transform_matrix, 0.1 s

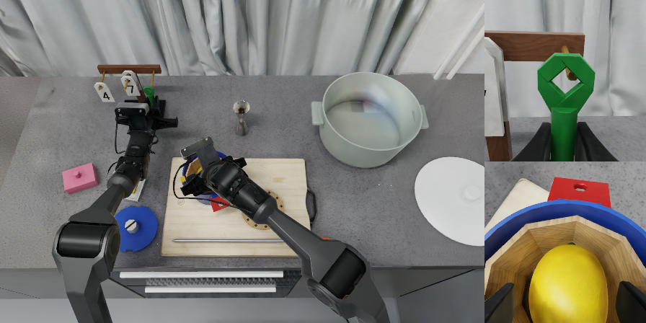R 394 91 99, 49 27 -83, 49 -87 1, 68. L 608 253 124, 99 -7 -8, -7 -100 -1, 14. Camera 3 -2 870, 48 1 -87, 0 -100 -1
right matrix: 0.722 0.493 0.486 0.394 0.412 -0.870 0.270 0.091 0.556 0.006 -0.831 0.099; gripper: 0.068
left matrix: 0.077 -0.071 0.995 0.608 -0.011 -0.997 -0.070 0.253 0.997 -0.005 -0.077 0.124; gripper: 0.014

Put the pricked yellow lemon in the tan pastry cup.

right matrix: 0.719 0.493 0.490 0.393 0.409 -0.870 0.275 0.091 0.562 0.003 -0.827 0.108; gripper: 0.073
left matrix: 0.072 -0.070 0.995 0.607 -0.012 -0.998 -0.070 0.249 0.997 -0.007 -0.073 0.126; gripper: 0.007
